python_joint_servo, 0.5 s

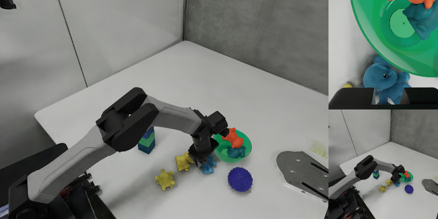R joints -18 155 117 -35 2 -16, 490 -177 27, 27 -12 -96, -6 -99 10, 7. Camera 93 -361 718, 53 50 -69, 68 -73 0
arm.servo_j([-0.315, 2.702, 2.047, -0.617, 0.027, -0.273])
arm.gripper.move(0.007)

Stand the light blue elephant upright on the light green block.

arm.servo_j([-0.328, 2.641, 2.001, -0.604, 0.023, -0.276])
arm.gripper.move(0.000)
